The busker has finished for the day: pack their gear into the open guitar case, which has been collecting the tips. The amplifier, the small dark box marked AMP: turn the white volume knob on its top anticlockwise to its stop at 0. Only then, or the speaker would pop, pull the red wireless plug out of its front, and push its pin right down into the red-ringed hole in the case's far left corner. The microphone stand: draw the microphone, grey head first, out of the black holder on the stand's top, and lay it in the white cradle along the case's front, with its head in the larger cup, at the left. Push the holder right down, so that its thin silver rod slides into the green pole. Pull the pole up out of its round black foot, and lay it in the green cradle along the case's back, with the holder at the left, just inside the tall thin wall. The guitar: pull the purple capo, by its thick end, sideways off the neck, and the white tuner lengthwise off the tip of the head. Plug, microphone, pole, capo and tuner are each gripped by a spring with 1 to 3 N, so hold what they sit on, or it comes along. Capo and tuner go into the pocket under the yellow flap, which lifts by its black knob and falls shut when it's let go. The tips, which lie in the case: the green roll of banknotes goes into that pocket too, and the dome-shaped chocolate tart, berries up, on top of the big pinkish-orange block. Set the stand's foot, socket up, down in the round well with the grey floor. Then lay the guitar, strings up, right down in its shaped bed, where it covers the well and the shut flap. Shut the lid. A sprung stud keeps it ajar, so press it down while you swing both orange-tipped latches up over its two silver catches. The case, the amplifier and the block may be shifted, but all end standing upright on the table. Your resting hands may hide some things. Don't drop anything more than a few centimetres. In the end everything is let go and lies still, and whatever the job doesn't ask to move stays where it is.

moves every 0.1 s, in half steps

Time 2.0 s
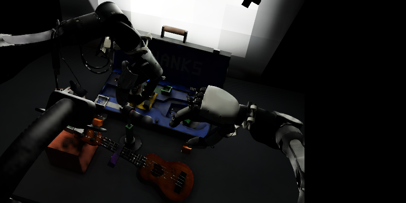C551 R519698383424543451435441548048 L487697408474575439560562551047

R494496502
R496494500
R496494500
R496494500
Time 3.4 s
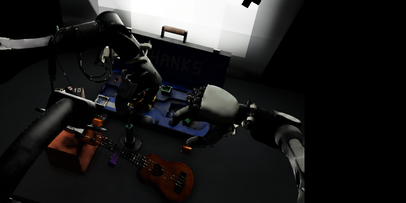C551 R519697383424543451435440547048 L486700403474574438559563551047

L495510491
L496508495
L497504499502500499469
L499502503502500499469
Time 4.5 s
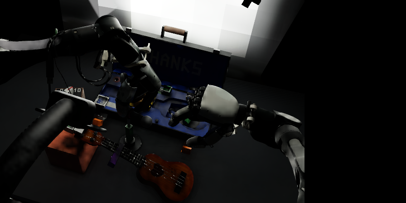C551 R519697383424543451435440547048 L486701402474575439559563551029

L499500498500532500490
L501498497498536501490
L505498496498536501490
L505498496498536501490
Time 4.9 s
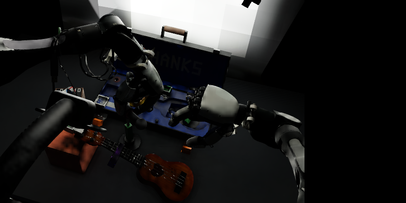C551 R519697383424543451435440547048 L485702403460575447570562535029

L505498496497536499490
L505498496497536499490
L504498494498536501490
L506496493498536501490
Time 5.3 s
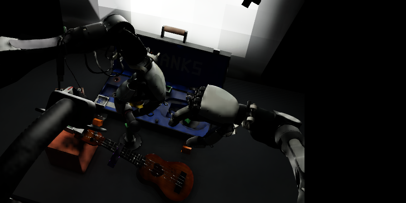C551 R519697383424543451435440547048 L485702403448575459577562516029

L506496493498536501490
L504496494498536501490
L504498494498536501490
L504498494498536501490
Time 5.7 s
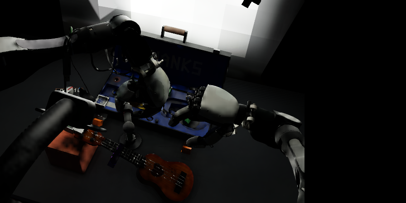C551 R519697383424543451435440547048 L485702403439575475578562496029

L504498494498538501490
L504496494498538501490
L503496492498538501490
L502498493498536501490
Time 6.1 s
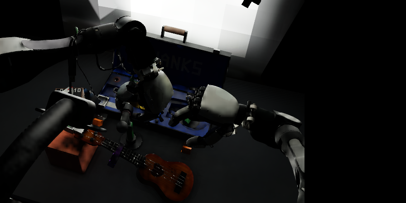C551 R519697383424543451435440547048 L485702403434575495573562473029

L502498493498536501490
L502498493498538501490
L502498493498538501490
L502498493499522503490
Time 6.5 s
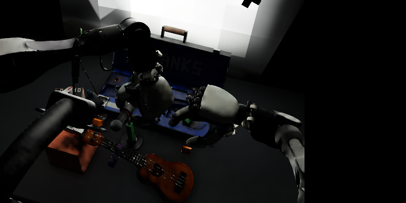C551 R519697383424543451435440547048 L485702403435575511564562456029

L502498493499506503490
L502498495
L500498496
L500498496
L500498496
L501498497
hold
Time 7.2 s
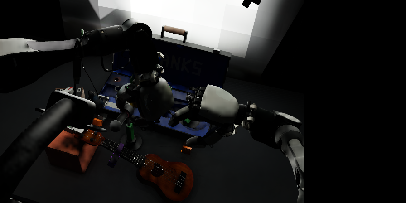C551 R519697383424543451435440547048 L485702403434574512563563455028

hold
hold
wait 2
L500500500500500500522
L500500500500500500522
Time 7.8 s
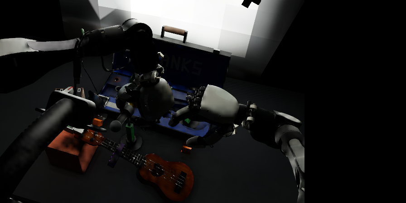C551 R519697383424543451435440547048 L485701402434575511563563454032

L500500500500500500516
L500502500500500500510
L500502500500500500507
L500502500500500500505
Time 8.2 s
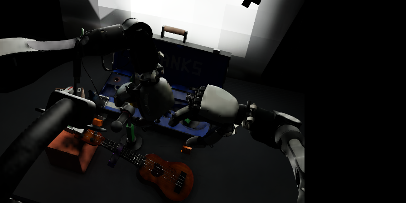C551 R519697383424543451435440547048 L485701402434575511563563454041

L500502500500500500505
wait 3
L511486500
L523472498
L526454496502494499500
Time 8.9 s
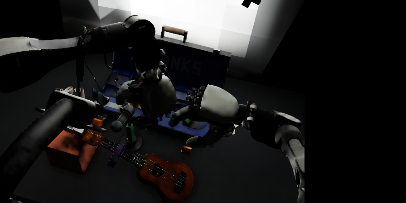C551 R519697383424543451435440547048 L486699402434574511563563455042

L526444496503490497500
L500436506505480492500
L476434516506470489500
L472454517505478492500
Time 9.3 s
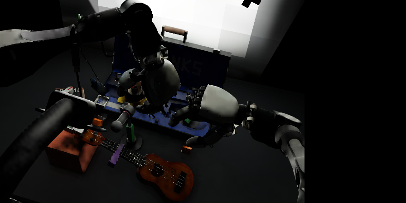C551 R519697383424543451435440547048 L488687402436577502572561465042

L462458523505476492487
L456450519507470491487
L467460515505478492491
L460460520505476492500
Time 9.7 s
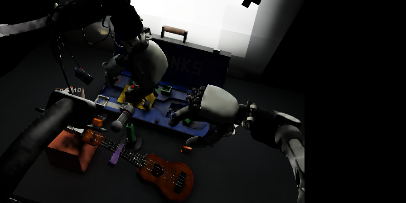C551 R519697383424543451435440547048 L481679404440580494579558480034

L450458519505470492500
L460464518506478493500
L451470519506476493500
L440470517505470492500
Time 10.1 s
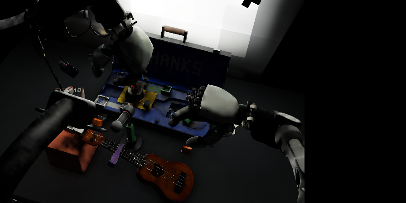C551 R519697383424543451435440547048 L474672407445582487583555496034

L454476514505478492500
R482492515 L443486518505474492500
R466484528 L431490516505468492500
R469484525 L445494513503478492500
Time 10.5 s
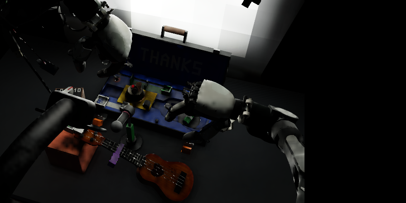C551 R516695386424543451435440547048 L465669408451585481585551511034

R464484529 L447504512504478494500
R456482541 L443512507504474494500
R455480545 L447512508505476492500
R450490547 L475528501505474492500
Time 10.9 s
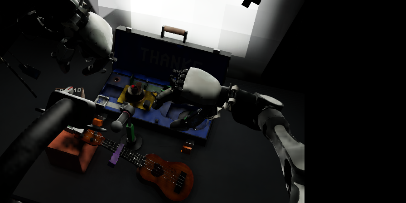C551 R508691393424542450436439546048 L455671411459588475584547528034

R446502549 L506542489503472492500
R448506548499500498500 L518544485505478496500
R448512544 L522540485505482496500
R455518539 L525534488505482496500
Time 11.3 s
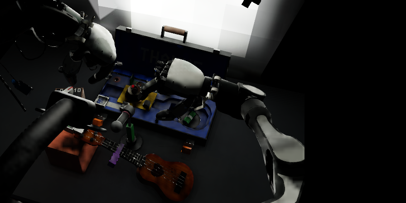C551 R499692401424543450435440547048 L459678408468590471580542543034

R460520535 L522528489506484498500
R466518528 L518522491506488498500
R477512519 L513516495504494499500
R481510512502498499500 L504508499
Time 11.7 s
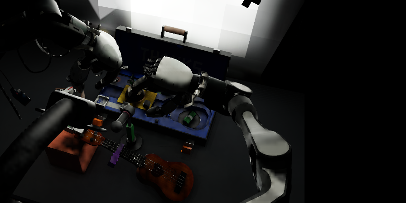C551 R493695406425543450435440546048 L463681406472591471577540550034

R483510506
R482510505
R484510504
R486510503
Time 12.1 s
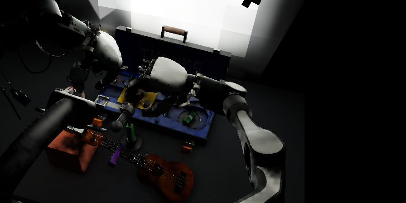C551 R490696406425543449434439545048 L463681406472591471577540550034

R487510505
R486512503
R490508502
R494506502
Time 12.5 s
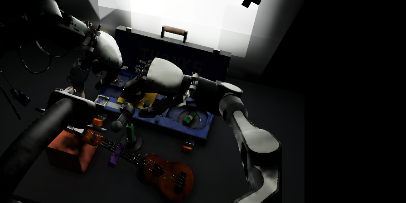C551 R488698407425543449434439545048 L463681406472591471577540550034

R498504501
hold
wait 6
R493508492
R485514484
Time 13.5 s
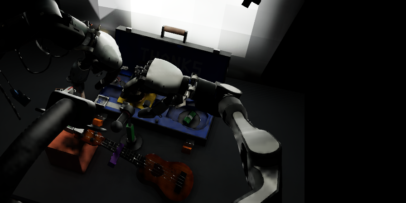C551 R488698407425544451435439546048 L462681406472591471577540550034

R478518476
R475518475
R485510484498498501465
R497504493498498501465
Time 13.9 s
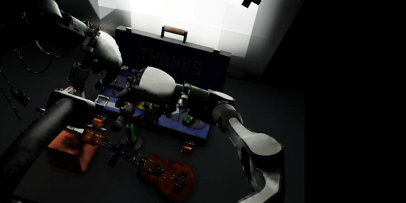C551 R484702403426543449434440545034 L462681406472591471577540550034

R502498499500498500477
R500498500500500500486
R500498500500500500486
R500498500500500500486
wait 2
R500500500500516500490 L508504499503486497500
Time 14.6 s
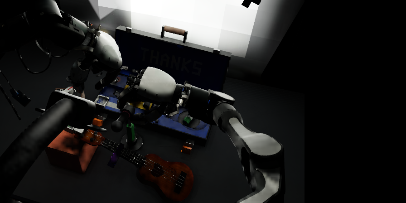C551 R484702403425544451435440546030 L463681406473591470576539552034

R500500500500532500490 L515510499505472492500
R502498493497538499490 L516512498508468493500
R504500488496536500490 L515512499508468493500
R501498487496536500490 L515512499508470493500
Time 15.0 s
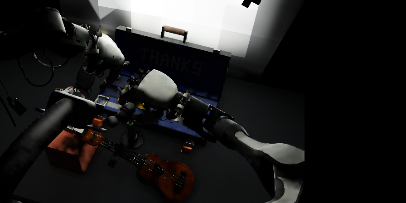C551 R484702405414544473449439561030 L466683406487594468563533570033

R499500487496536501490 L516512496508470493500
R496500484496536501490 L516514496509470495500
R494500483494536502490 L514514497509470496500
R494498483494534502490 L514514497509470496500
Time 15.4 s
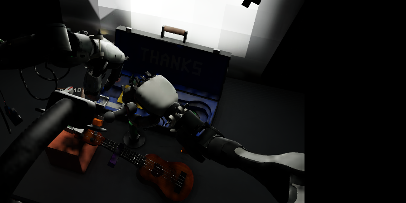C551 R485702405410545499468439573030 L470685406502596471546525585033

R491500482494534502490 L517512494509468495500
R490498485497534503490 L517512494507468495500
R487498484497534503490 L517514494507470495500
R483498485498534505490 L517514494509470495500
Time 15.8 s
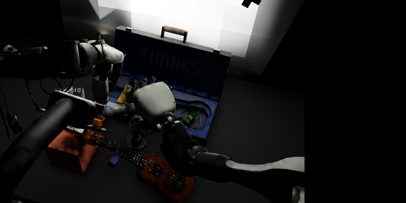C551 R486702405413545520487439578030 L473687406513596476527520594033

R477498485498532505490 L517516494509470495500
R475498486498532505490 L517516494507468495500
R478498487498530505490 L514516492505470496500
R480498488498518507490 L510510494504482500500
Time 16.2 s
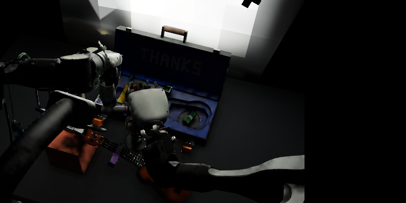C551 R486702404422545543508439579030 L475690405524596485504514599033

R481498490498506507490 L509512495503492501500
R487498494 L509512496502492499500
R492498497 L506516498502490499500
R495500498 L504516499502490499500
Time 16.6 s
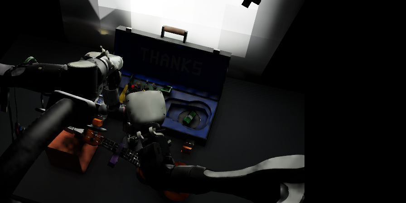C551 R484702404422544544510440579030 L477692405526596488498513599033

R495500498 L503514497502494499500
R495500498 L501508497
hold
hold
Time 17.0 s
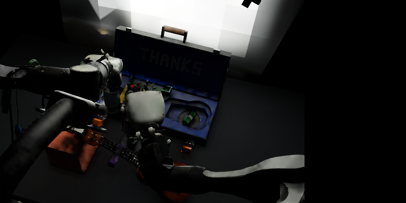C551 R484702403421544543510440579030 L477693405527596489495512599033

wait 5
L500514496
L503526490501498502500
L503536486
L505538485
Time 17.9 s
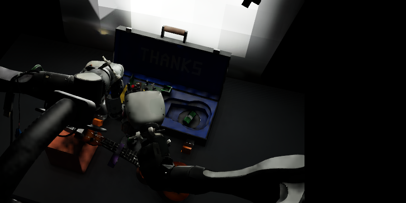C551 R484702403421544543510440579030 L478698403526596490494512599033

L503524492501500502473
L499510498501500502473
L500502500501500502484
L500500500500500500492
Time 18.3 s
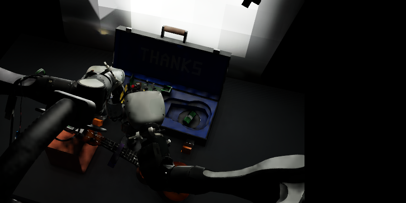C551 R484702403421544543510440579030 L478700402525596490494512599017

L487496501500500500492
L475494501500502500492
L477494500
R505500502 L475494501
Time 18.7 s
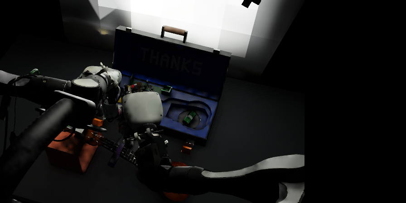C551 R482702402420543542510441580029 L475700401525596489495512599017

R508498503 L474494504
R510500505 L472494504
R513502506 L474494506
R516502507 L472494506
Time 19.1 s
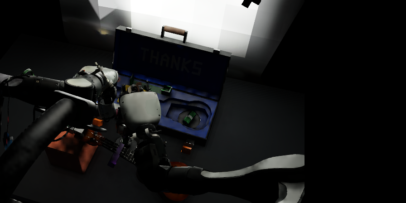C551 R481702402419543541509441580029 L473699401526596489497512599017

R516502507 L471494507501494504490
R510498505 L472494506
R490498495 L479494502
R482498492501494502490 L487494501
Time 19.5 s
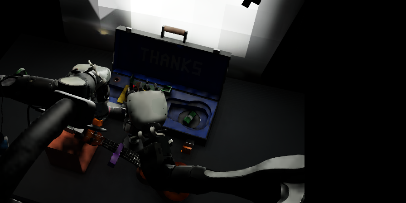C551 R485702404422544545511440579029 L469699402525596490494512599016

R485498495 L492496501
R488500496
R492500497
R495500498
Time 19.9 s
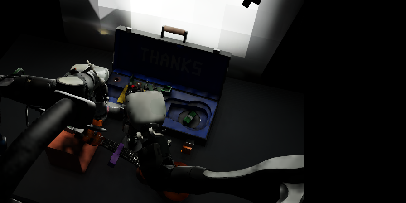C551 R484702403421544544510440579029 L468698402525596490494512599016

hold
hold
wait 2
R498500501500500500521 L478498509501506497490
R500500500500500500521 L453498518500510496490
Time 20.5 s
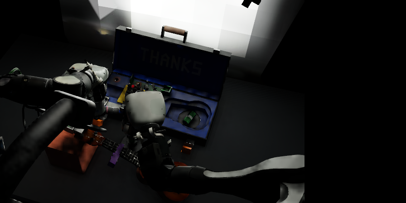C551 R484702403421544543510440579033 L467698402526596489498512599016

R500500500500500500516 L434500540502510493490
R502502499499500498510 L427506554502510493490
R502500499499500498507 L430506557503510492490
R503498501491496505506 L459522561501510491490
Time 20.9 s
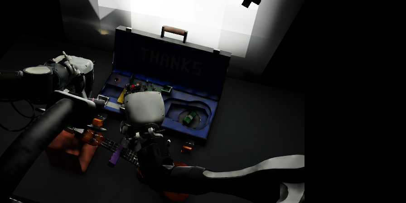C551 R483702403420543542510441580041 L457699411531594488508511599016

R503496503483494511505 L490536564501514491490
R510494505482494509505 L508542559502514493490
R510496503484494508500 L525546548502516493490
R506498500482492509500 L540550542500520494490
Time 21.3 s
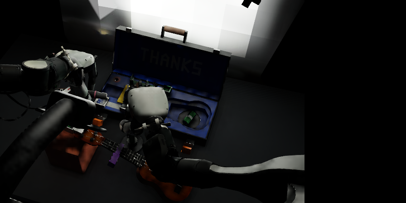C551 R483702403415541532510452587042 L459706422536592486517508598016

R506500500480492510500 L546552536500522494490
R510498503482492509500 L547550533500518494490
R510500505482494509500 L541548529500518496490
R513502506485496506500 L535544525500514496490
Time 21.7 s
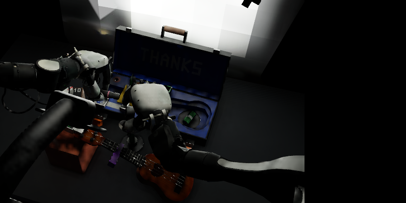C551 R483702402410538522508465593042 L467713429539590482529506596016

R511500506489498504500 L527536520499512498490
R508500505487496505500 L518534514500510500490
R505500502486494508500 L514530508499506498490
R508500503488496507500 L508528503
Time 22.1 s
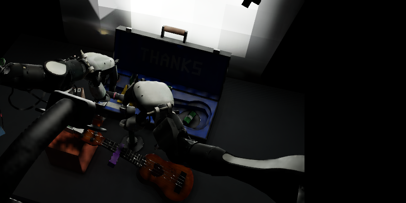C551 R483702402407534515506474596042 L470719431540589480533506594016

R510500505491496504500 L505524502501504502490
R508500503493498503500 L507518502
R508500503484494508500 L504512500
R505500502473490515500 L504506499
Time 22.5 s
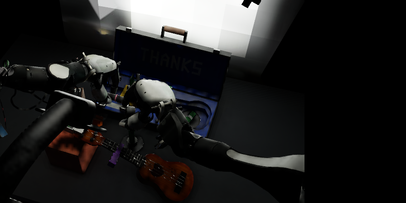C551 R482702402405529508503485599042 L471721432539590480535506594016

R510500505473488513500 L502504499
R513502506473490513500
R513504506485494506469
R513506506495498498469
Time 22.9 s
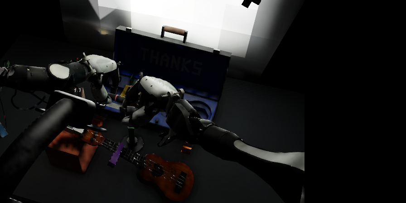C551 R484701402402522498498499600033 L471721432539590480535506594016

R506502504499500498479
R503500501500500500487
R503500501500502500487
R503500503500502500487
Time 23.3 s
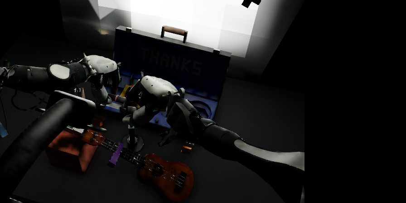C551 R484702403402522498498500600029 L471721432539590480535506594016

hold
hold
R499496498
R499490496
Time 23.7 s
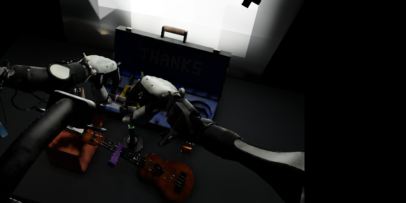C551 R484702402403522499498500600029 L471721432539590480535506594016

R497488497
R497490499
R498490501
R499490503
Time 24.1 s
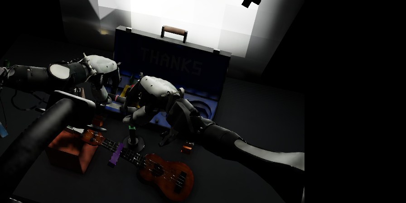C551 R484701402403523498498500600029 L471721432539590480535506594016

R499490503
R499490503
R499490503
R499492503
R499496503
hold
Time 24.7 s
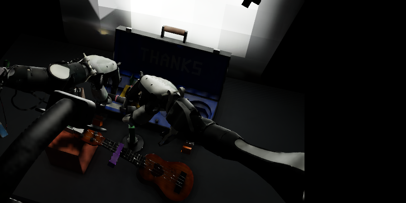C551 R484700402403523498498500600029 L471721432539590480535506594016

hold
hold
R521496494500498500490 L499508498500502500490
R540494487 L497516499
R564500482 L497522497501504504490
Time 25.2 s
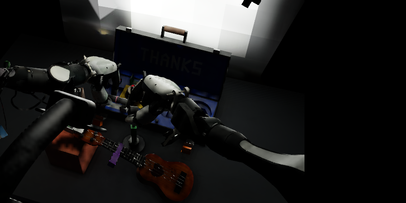C551 R487699400402521497497499600029 L471723432539590480536506593016

R576504479500502494490 L495524498501504504490
R577506477500502494490 L499524496501504502490
R577506477 L497524497501504504490
R576504479 L497514499
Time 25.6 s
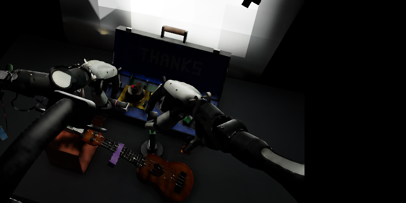C551 R498699396403522497496500600029 L470726432538590480537505593016

R576502479502502495490 L499508498
R571502483 L499504498
R567502485 L499504496
R544504492 L499504496499502503521
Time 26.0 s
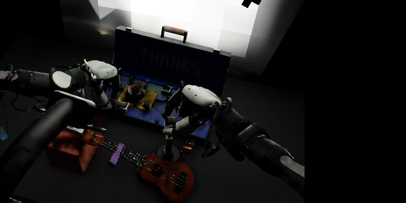C551 R511699392403523497497500600029 L470727432538590480537505593016

R523508498 L499504496499502503521
R506514500 L499504498500502500516
R502518499 L502500499499500498510
R500526500 L499474503500500500507
